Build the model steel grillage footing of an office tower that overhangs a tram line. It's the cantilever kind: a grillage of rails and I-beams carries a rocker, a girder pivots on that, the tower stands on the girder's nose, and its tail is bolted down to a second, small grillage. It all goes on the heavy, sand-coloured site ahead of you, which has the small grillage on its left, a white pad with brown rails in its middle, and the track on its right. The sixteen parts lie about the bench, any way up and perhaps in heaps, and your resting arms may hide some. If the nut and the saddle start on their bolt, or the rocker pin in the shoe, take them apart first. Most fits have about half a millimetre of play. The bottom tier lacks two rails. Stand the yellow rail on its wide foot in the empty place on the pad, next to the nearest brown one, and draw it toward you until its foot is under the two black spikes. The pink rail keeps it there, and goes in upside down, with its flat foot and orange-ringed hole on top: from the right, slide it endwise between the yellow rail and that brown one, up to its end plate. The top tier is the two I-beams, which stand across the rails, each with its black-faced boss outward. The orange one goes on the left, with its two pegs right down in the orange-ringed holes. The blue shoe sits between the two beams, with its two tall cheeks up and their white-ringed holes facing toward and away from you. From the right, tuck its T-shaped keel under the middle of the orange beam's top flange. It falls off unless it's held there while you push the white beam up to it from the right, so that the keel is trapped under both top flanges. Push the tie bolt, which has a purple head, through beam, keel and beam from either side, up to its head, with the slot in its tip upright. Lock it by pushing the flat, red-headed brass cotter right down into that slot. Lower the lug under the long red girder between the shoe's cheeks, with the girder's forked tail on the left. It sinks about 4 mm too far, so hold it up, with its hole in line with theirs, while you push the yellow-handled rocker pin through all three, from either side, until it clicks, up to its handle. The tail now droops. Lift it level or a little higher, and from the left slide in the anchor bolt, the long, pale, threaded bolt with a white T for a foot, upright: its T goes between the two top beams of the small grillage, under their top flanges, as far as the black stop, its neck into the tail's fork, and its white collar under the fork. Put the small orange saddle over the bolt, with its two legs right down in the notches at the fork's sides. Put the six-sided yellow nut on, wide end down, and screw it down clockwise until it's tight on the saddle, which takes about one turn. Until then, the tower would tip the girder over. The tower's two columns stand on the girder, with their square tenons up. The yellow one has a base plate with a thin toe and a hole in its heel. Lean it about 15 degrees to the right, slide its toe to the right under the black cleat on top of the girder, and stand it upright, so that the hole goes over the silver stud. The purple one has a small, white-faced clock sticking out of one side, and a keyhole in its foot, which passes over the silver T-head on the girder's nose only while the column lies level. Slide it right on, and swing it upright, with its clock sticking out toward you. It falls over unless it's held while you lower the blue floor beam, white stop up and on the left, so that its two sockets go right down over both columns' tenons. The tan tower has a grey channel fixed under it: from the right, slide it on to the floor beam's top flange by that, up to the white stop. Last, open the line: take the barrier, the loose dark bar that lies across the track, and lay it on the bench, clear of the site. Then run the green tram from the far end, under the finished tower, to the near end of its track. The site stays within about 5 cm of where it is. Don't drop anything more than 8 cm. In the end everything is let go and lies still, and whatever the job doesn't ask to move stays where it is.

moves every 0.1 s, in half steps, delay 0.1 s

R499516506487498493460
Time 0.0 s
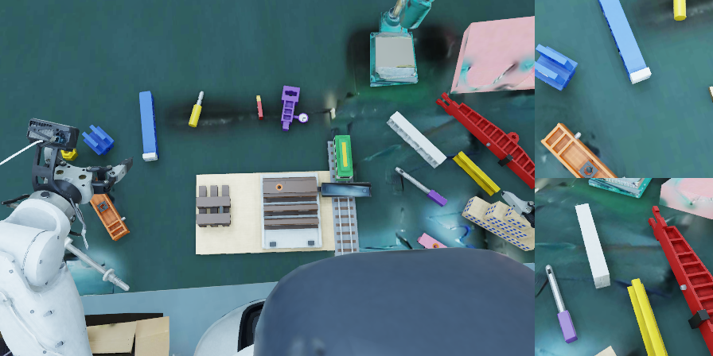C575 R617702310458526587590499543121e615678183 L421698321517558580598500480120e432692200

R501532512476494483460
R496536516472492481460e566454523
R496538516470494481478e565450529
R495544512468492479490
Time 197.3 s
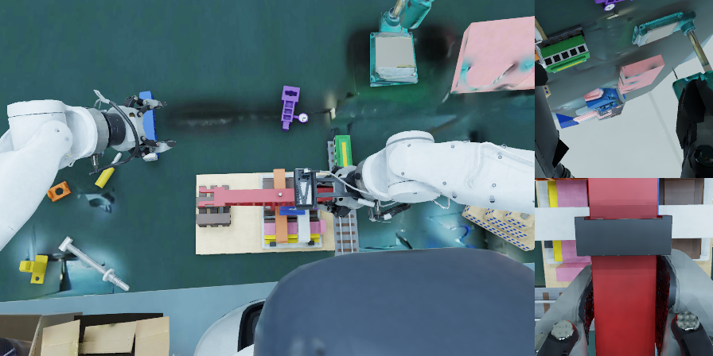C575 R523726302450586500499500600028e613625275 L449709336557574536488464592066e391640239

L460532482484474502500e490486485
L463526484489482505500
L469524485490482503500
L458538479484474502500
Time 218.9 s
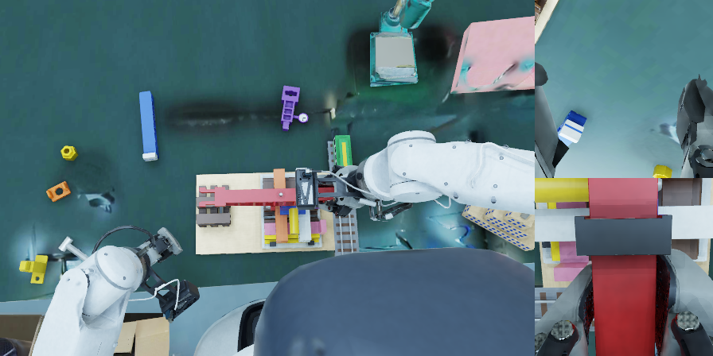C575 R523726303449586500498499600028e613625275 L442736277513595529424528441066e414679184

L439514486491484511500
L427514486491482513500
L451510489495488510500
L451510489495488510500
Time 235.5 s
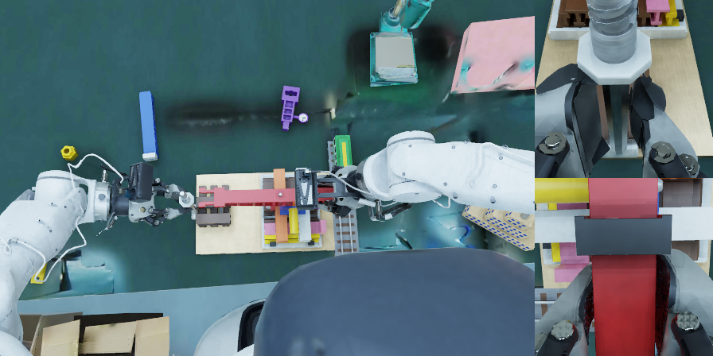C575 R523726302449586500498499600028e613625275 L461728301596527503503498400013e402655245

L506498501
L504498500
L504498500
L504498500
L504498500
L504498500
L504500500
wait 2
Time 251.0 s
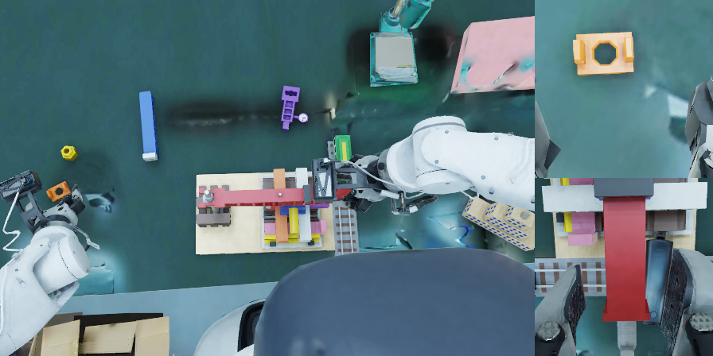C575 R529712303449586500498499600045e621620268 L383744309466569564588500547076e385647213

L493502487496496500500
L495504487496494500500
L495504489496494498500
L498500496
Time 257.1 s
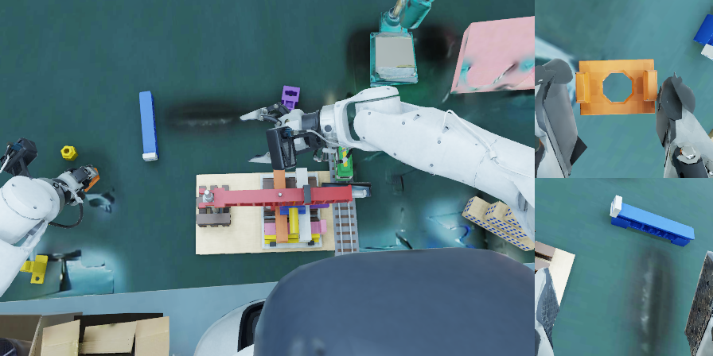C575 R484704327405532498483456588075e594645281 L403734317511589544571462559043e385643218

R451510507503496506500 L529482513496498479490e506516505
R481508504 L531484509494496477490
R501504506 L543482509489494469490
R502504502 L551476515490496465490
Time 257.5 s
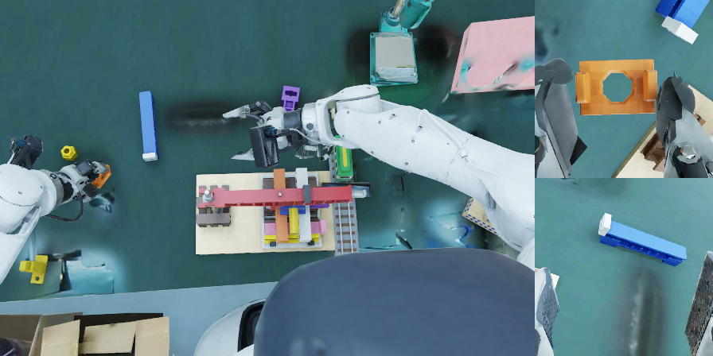C575 R477705328404529496483454587075e588648282 L412731318528588539561452563043e386646219

R502504502 L546474517491496467490
R502502502 L546474517491494467490
L549474515489494467490
L549476515489496467490
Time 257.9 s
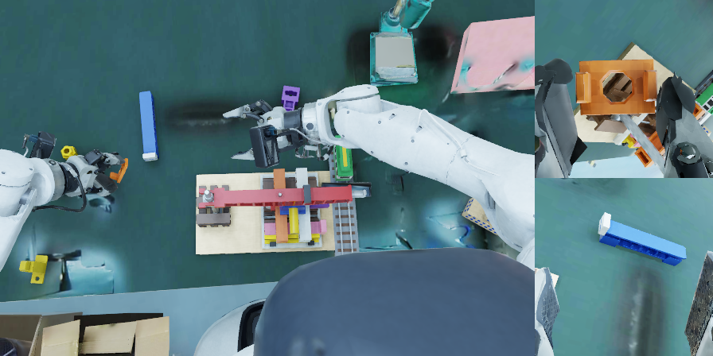C575 R477705328404529496483454587075e588648282 L423726320549581533545444569043e388649223

L549476515490496465490
L549476515490494465490
L549476515489494467490
L549476513489494467490
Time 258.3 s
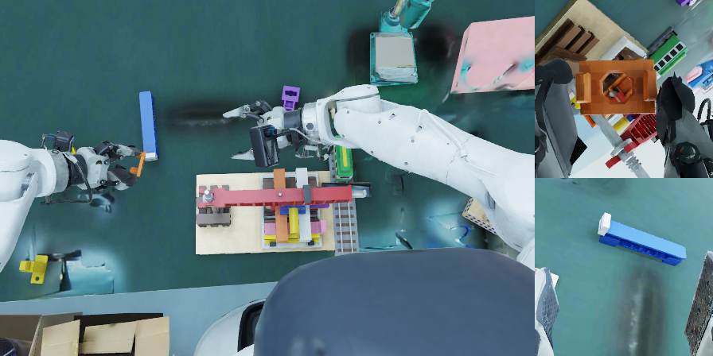C575 R477705328404529496483454587075e588648282 L434722322567568529528440575043e392654228

L549474513490494465490
L549476513490496465490
L549478513490496465490e528534519
L551476515490494465490e530534517
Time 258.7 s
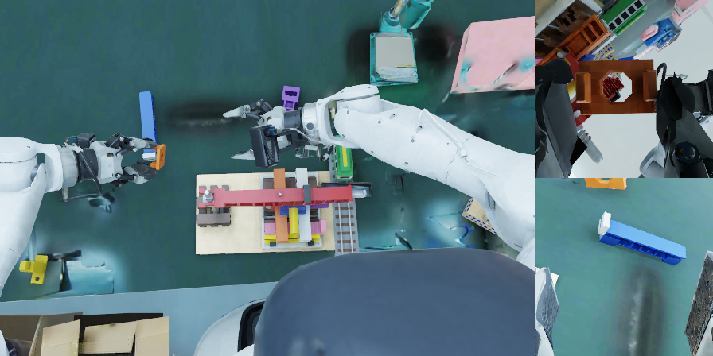C575 R477705328404529496483454587075e588648282 L445717324582550527510442581042e396659232

L551478513490494465490
L545480509491496469490
L537484508491496475490
L529488507492498479490
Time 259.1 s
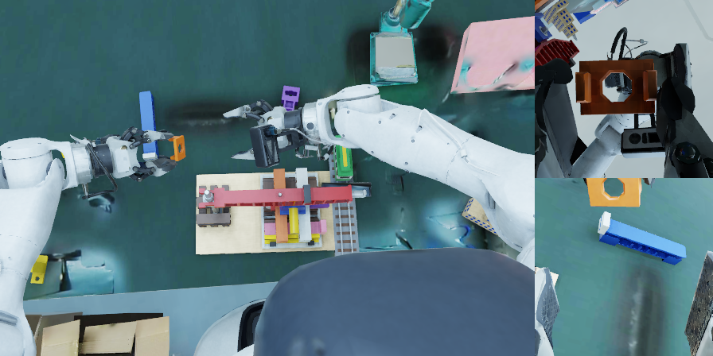C575 R477705328404529496483454587075e588648282 L454712326591532527494447585042e401664234

L518492504497500488490
L514492505497498490490
L515490506497498488490
L518494502497500490490
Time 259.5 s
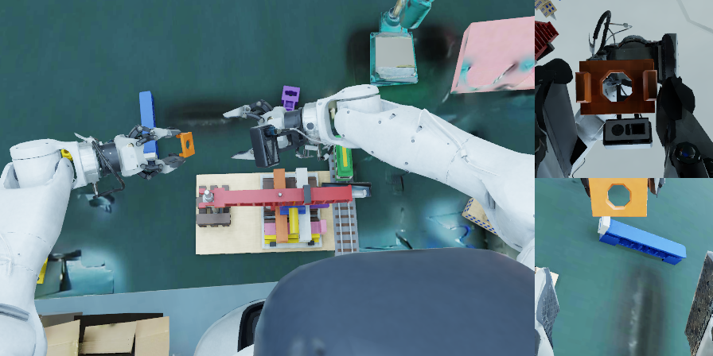C575 R477705328404529496483454587075e588648282 L458711327593524527488450586042e403666236

L514494503497498492490
L512492503497498492490
L512494501497500492490
L514494503497500492490
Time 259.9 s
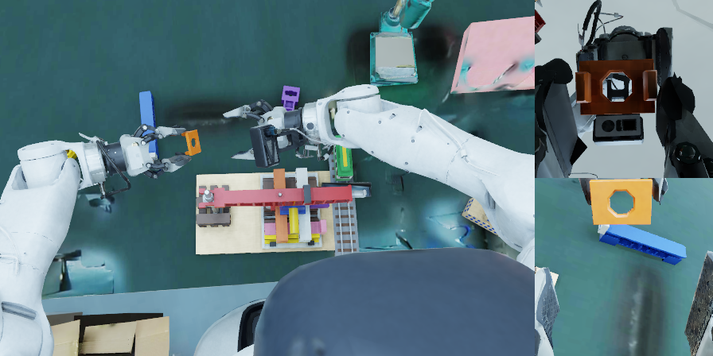C575 R477705328404529496483454587075e588648282 L460710327594520527485452587042e405667236

L510496503497498494490
L504496502
Le495492506
Le497492506
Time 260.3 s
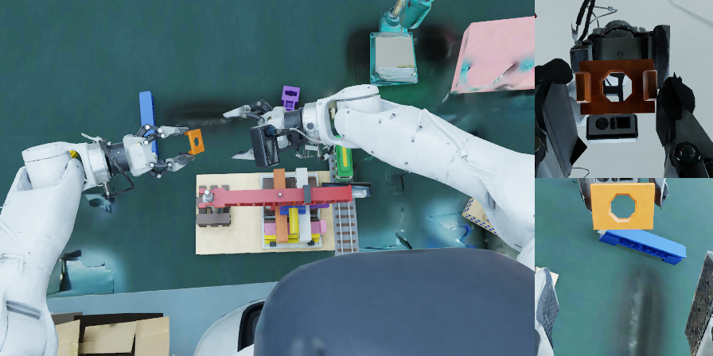C575 R477705328404529496483454587075e588648282 L462709328595517528482454587042e406668236

hold
hold
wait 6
R490506499
R480510500500498504500
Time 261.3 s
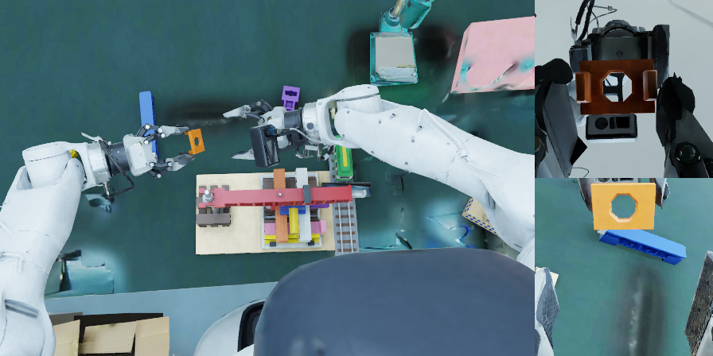C575 R477706329404529497483454587075e586649282 L462709328595517528483454587042e405667237

R472510497497496506500
R472512499497496506500
R468510497
R468508497
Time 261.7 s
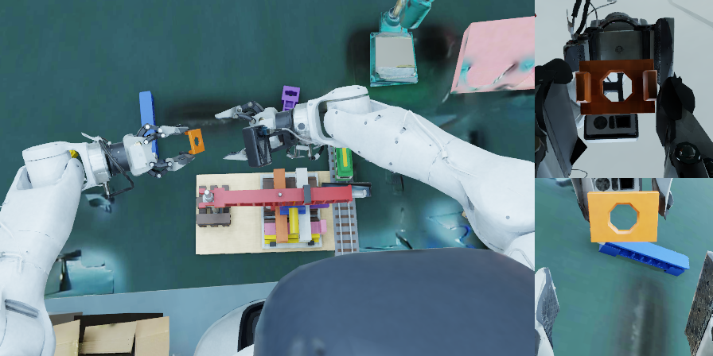C575 R472708329404526494483455588075e581651282 L462709328595517528483454587042e405667237

R470504497
R476504497
R486502497
R488502499
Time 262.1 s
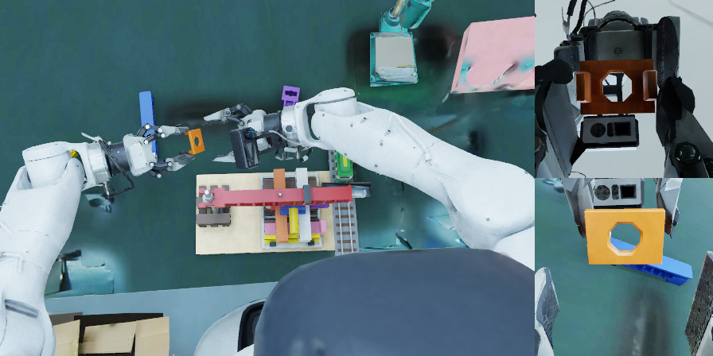C575 R467709328404526494482455587075e576653282 L462709328595517528483454587042e405667237

R486502501
R482500496
R486500497
R490500499
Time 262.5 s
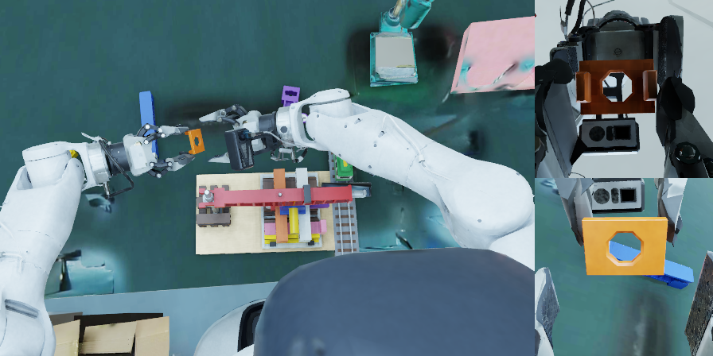C575 R465710328404526494482455587075e574654281 L462709328595517528483454587042e405667237

R492500499
R492498497
R492498497
R494498497
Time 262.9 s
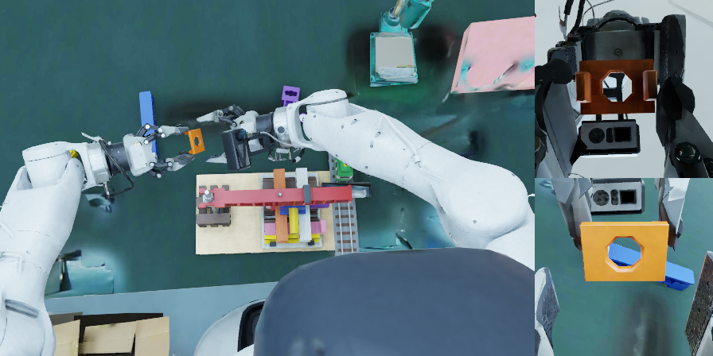C575 R464710328404526494482455587075e573654281 L462709328595517528483454587042e405667237

R496498498
R498496498500500502460
R498496498500500502460
R496498498500500502460
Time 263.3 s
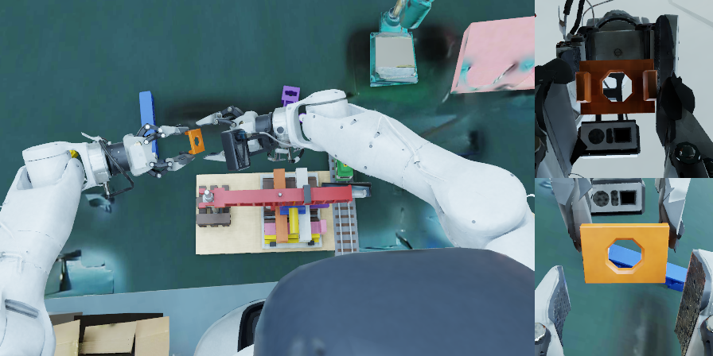C575 R464710328404526494483455587053e572654281 L462709328595517528483454587042e405667237

R496498498500500502460
R496496498500500502460
R496496498500500500460
R496496498500500500460
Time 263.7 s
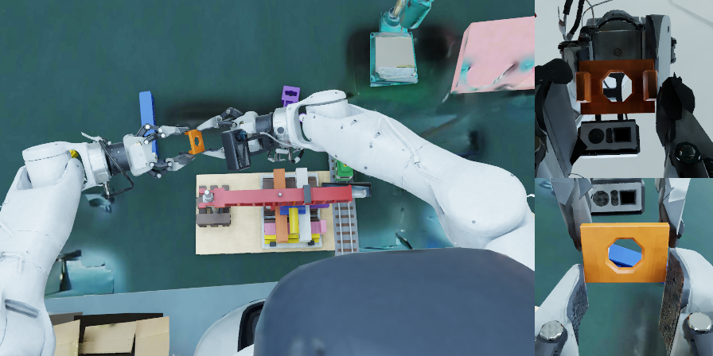C575 R464711328404526494483455588042e573654281 L462709328595517528483454587042e405667237

R496496498
R496496498
R496496498
R496496498
R496496498
R496498498
R498498498
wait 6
L502500500500502500521
L502500500500502500521
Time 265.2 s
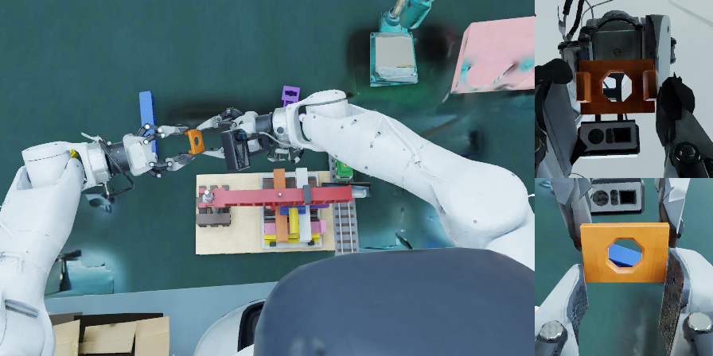C575 R464710328404526495483455588042e573654281 L462709328595517528483454587043e405667237

L502502500500500500518
R505504507 L496504500
R505504507 L496504500
R503504506 L496504500
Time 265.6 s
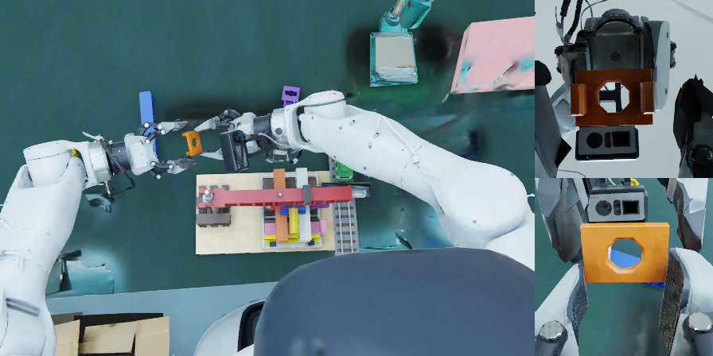C575 R463710327403525494483455588042e572654281 L463709328595516527483454587062e405667237

R503504506 L496504500
R504504504 L479500494
R504504502 L463496490
R504504502 L461496492
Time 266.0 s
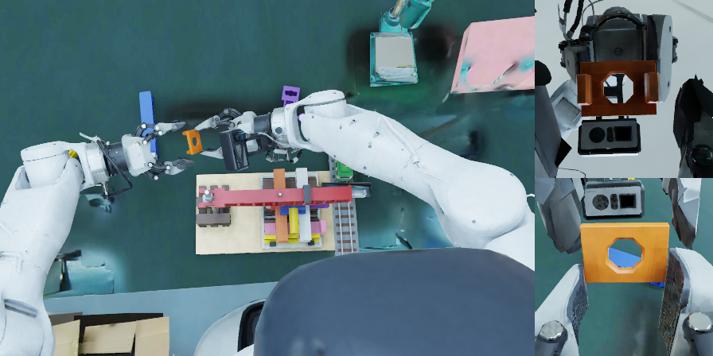C575 R463710328403525494483455587042e572654281 L459708327595516527483454587062e405667237

R504504502 L479498494
R504502502 L484498496
R504502502 L485496494
R502502500 L483498494
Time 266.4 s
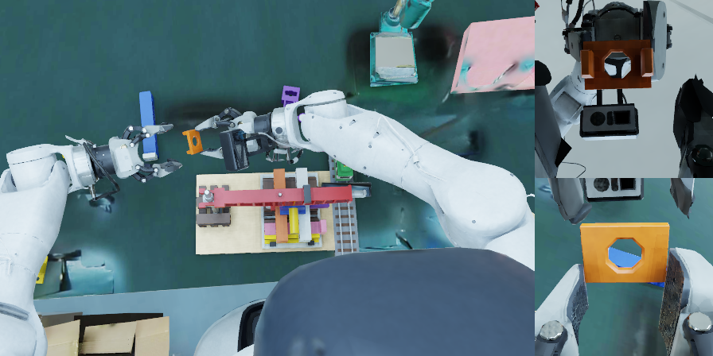C575 R463710328403525494483455588042e572654281 L455708326595516527483454587062e403665236

R502502500 L484498496
L484500496
R504502502 L486498497
R502502502 L486498497e490484503
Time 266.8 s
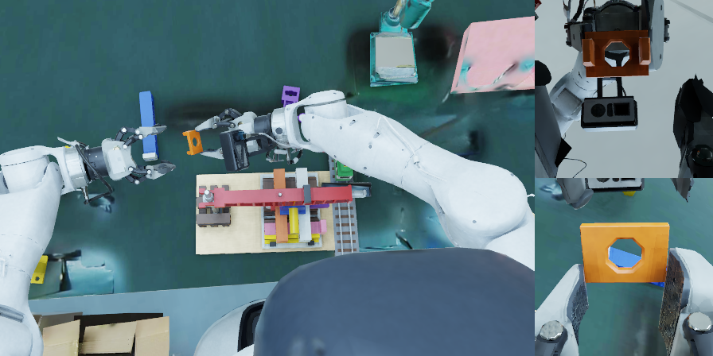C575 R463710327403525494483455588042e572654281 L452707325595516527483454587062e402664235

L488498497e490484503
L492502497
hold
hold
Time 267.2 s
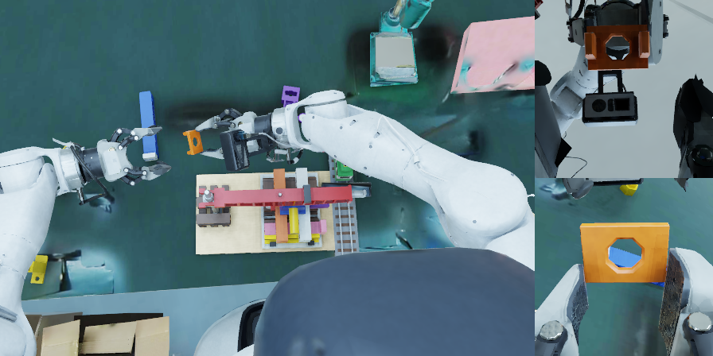C575 R463710327403525494483455588042e574653282 L451707324595517527483454587062e400663236

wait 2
R505494488495504485490
R508488477491510471490
R508470467491510469490
R506470462491510469490
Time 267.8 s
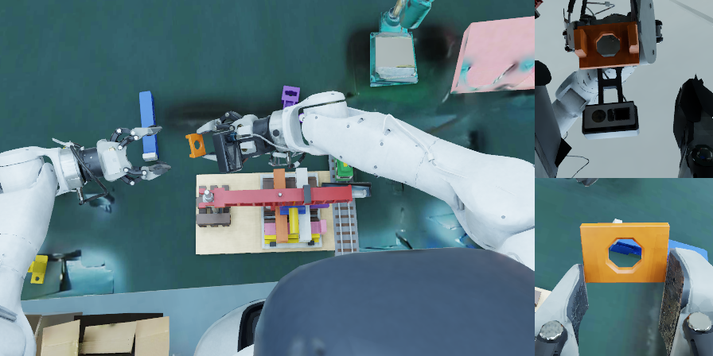C575 R465710325408540498482462591042e579649283 L451707324595517527483454587062e400663236

R506472462489510467490
R506474466489510467490
R506472466491510469490
R506474466491510467490e495468506
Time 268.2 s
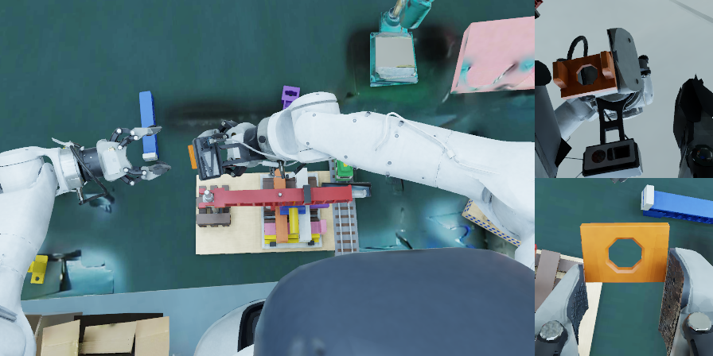C575 R468706318424564502482476595042e583638285 L451707324595517527483454587062e400663236

R504474466491510467490e483470504
R502472466491510469490
R504476466491510467490
R503476468491510467490
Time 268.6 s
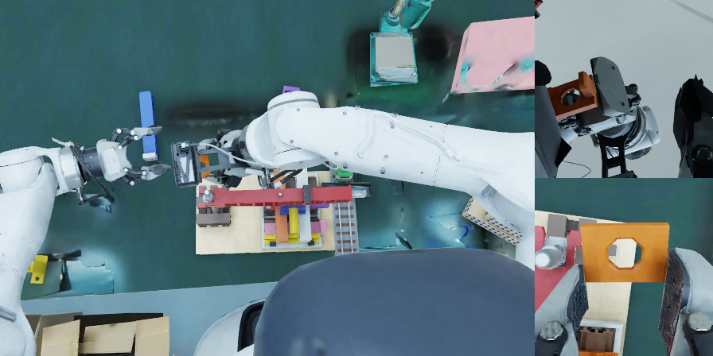C575 R470703312441580503485486598042e579632286 L451707324595517527483454587062e400663236

R504476466491510467490
R505476470491512467490
R505480472491512467490
R505484474491512467490
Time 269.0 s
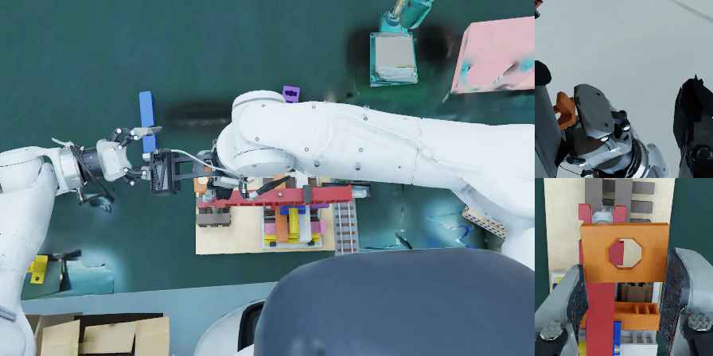C575 R472699304463593500492497600042e570625286 L451707324595517527483454587062e400663236

R500500484494506479490e458500496
R496514496499502492490e480512498
R500522496
R502520496498502496490
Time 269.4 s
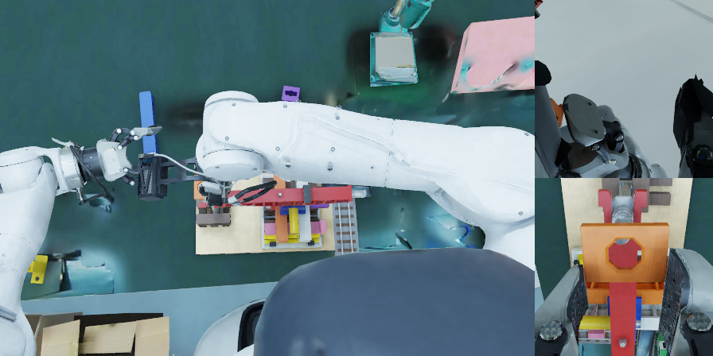C575 R472700302476597498496501600042e562624285 L451707324595517527483454587062e400663236

R502518496
R502518496
R502518498498502498490
R502516498
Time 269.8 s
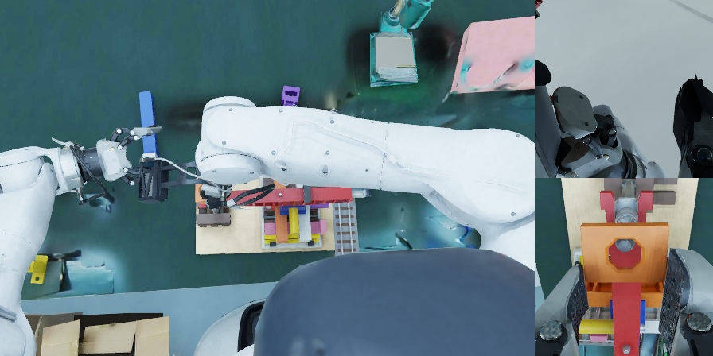C575 R472703301477597497497502600042e561626285 L451707324595517527483454587062e400663236

R502510498
R502504500
hold
hold
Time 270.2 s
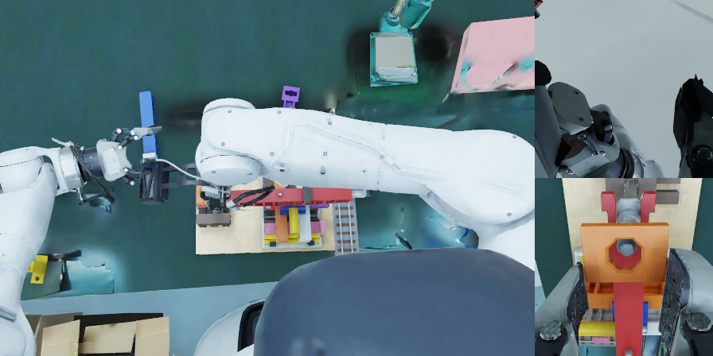C575 R472704301478597497497502600042e561627285 L451707324595517527483454587062e400663236

R502506500502500502505
R502510500501502506500
R504512498499502508500
R506512499499500508500
R504514498
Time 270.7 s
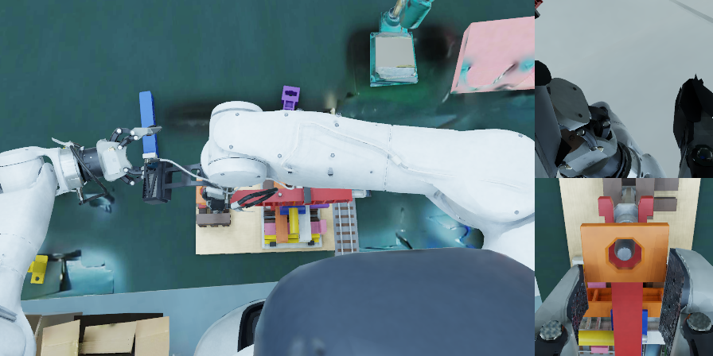C575 R472705301473596498498502600042e563627285 L451707324595517527483454587062e400663236

R504518498
R502518498
R502516500
R500516500
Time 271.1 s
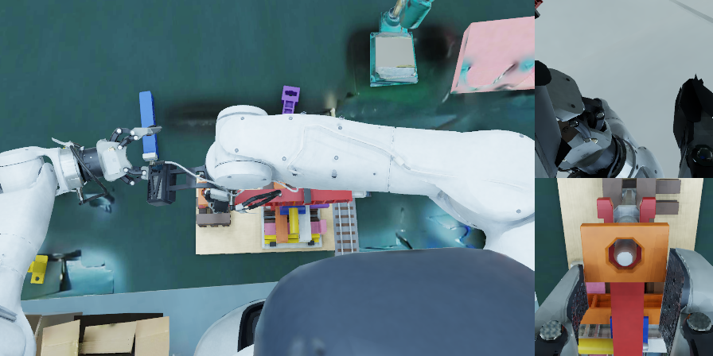C575 R473709301472596498498502600042e564629286 L451707324595517527483454587062e400663236

R500518500
R500520498
R502518498
R502512498
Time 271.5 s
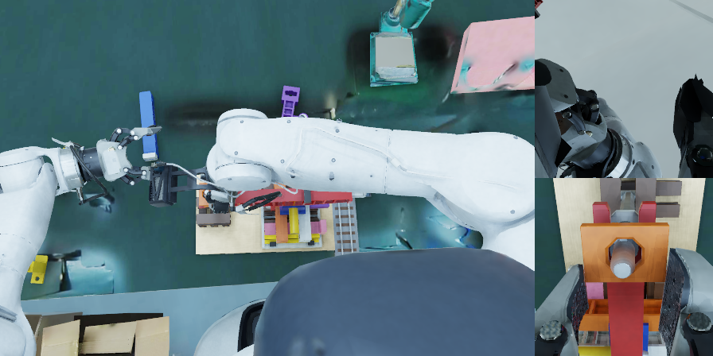C575 R473711301472596498498502600042e564630285 L451707324595517527483454587062e400663236

R502506500
hold
R500506502
R500508500
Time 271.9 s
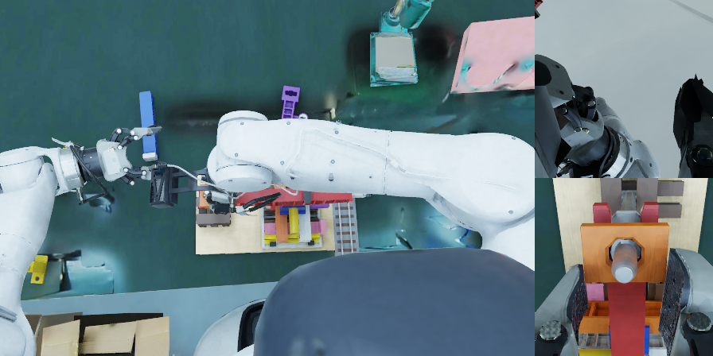C575 R473713301472596498498502600042e564631285 L451707324595517527483454587062e400663236

R500510498
R500510498
R500510500
R500510500
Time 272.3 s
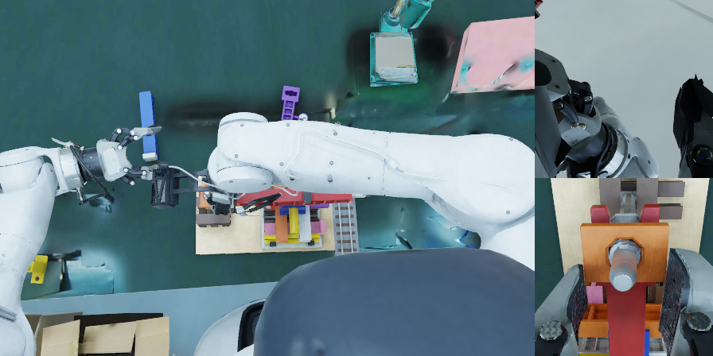C575 R473714301472596498498502600042e564632285 L451707324595517527483454587062e400663236

R500506498
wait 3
R500504500
R500508500
R500508500502500500500
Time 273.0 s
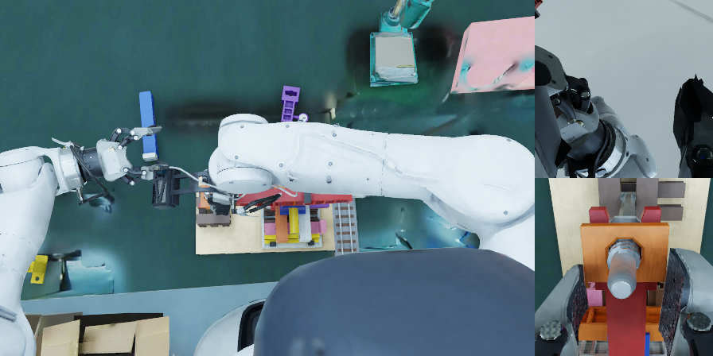C575 R473716301472596498498502600042e564633285 L451707324595517527483454587062e400663236

R500508500
R500508498
R500508500502500502500
R500506500
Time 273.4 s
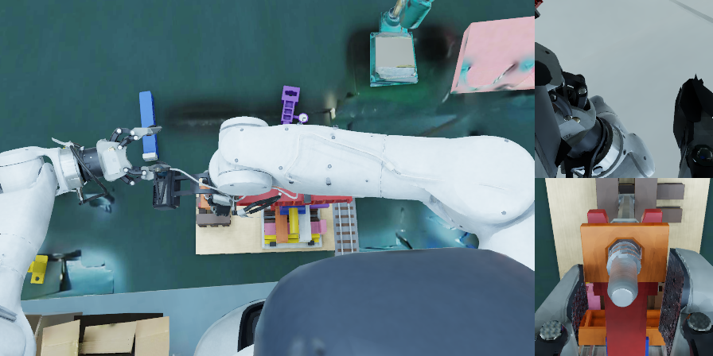C575 R472717301471596499497500600042e564633285 L451707324595517527483454587062e400663236

R504504498
R504504498
R504504500
R504504500
R504504500
R504504500
R504504500
R502504500
R502504498
R502504498
R502504498
R502504498
R502504498500500498522
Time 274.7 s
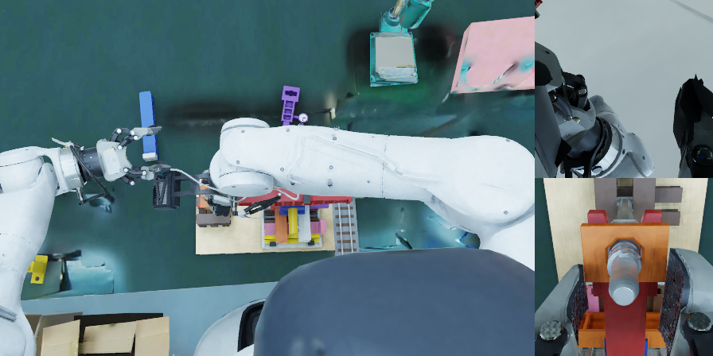C575 R472717301470596499497500600042e564633285 L451707324595517527483454587062e400663236

R502504498500500498522
R500500500500500500514
hold
hold
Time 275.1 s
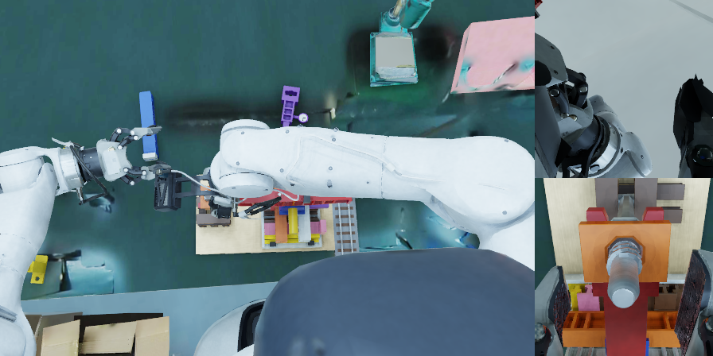C575 R473718301471596499497500600063e564633285 L451707324595517527483454587062e400662236

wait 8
R504484500 L482512502505504515500
R510468501 L463524504509508529500
R522450500 L455522507510508535500
R530440501 L457522508510508535500
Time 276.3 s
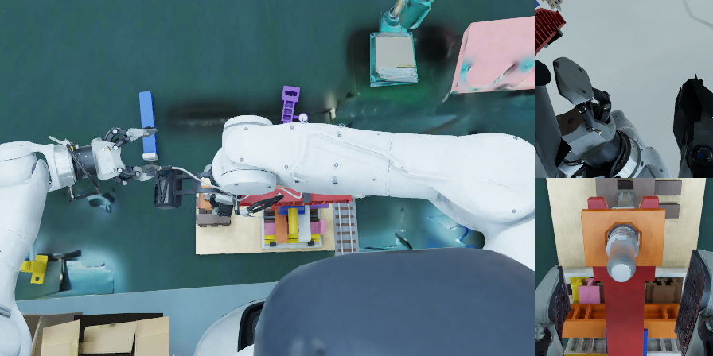C575 R475712301471596499497500600063e568630286 L445711325592532524495448586062e399659237

R542442504502510502500 L461518506511508531500
R552450505504518504500 L465516506509506527500
R550460501504516504500e569494497 L471514505508504521500
R552464499503516506500e571500493 L475514505508506521500
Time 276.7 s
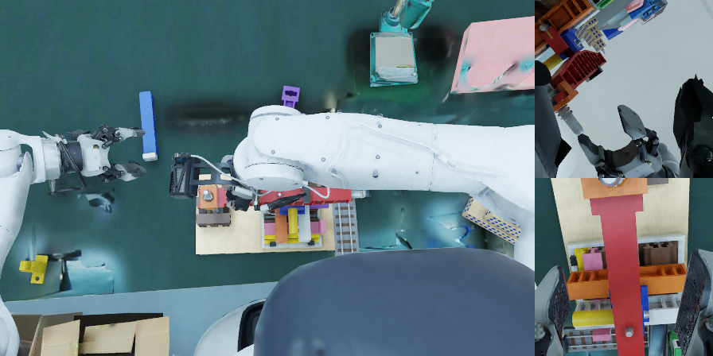C575 R484701303469595505508498600063e580625286 L437715326585548523510443582062e397655239

R557466498503518506500 L472518503507508525500
R554470502504516504500 L473514505506506523500
R552466501503516506500 L473514505508506523500
R558464502503518506500 L471516505509506525500
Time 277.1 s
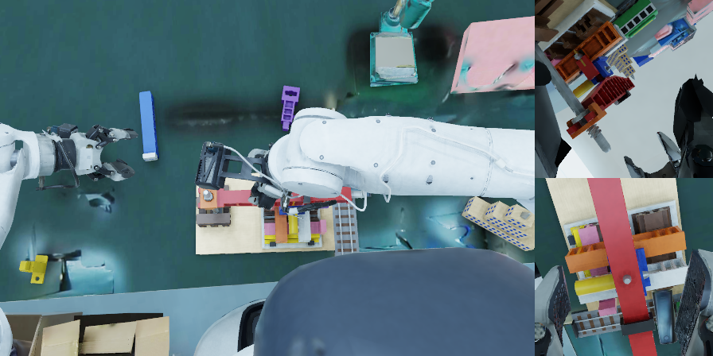C575 R495695303466593511521496598063e593624283 L431719326576561522524442578062e396653239

R554468502503516506500 L474514503508506521500
R554468502503516506500e561506476 L474514503506506521500
R558466502503518506500e563508470 L471516505507506525500
R552470501502516504500 L475512505508506523500
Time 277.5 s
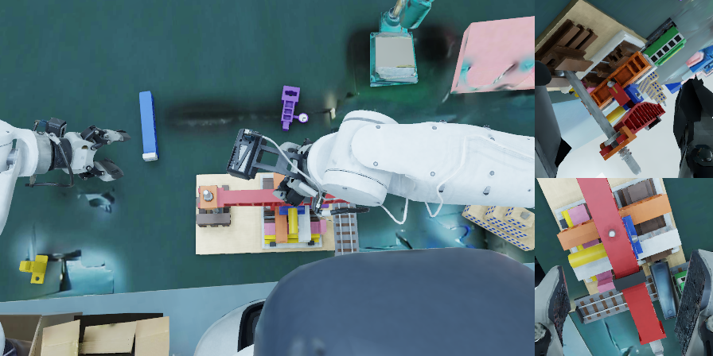C575 R506689304463591518532495594063e605623279 L425722327567571522535444575062e395651239

R526484499502508502500 L472516503507508525500
R506494497 L461522504511510531500
L457522506510510535500
L459522506510510535500
